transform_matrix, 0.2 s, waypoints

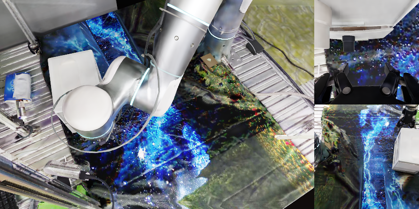R 646 162 75, 3 -25 -97, -98 18 -8, 72. Camera 614 504 895, -24 -39 -89, -88 47 3
matrix: -0.191 -0.981 0.032 0.646 -0.952 0.177 -0.248 0.162 0.238 -0.078 -0.968 0.075; gripper: 0.072

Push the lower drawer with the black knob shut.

matrix: -0.190 -0.981 0.028 0.644 -0.953 0.177 -0.247 0.167 0.238 -0.074 -0.969 0.075
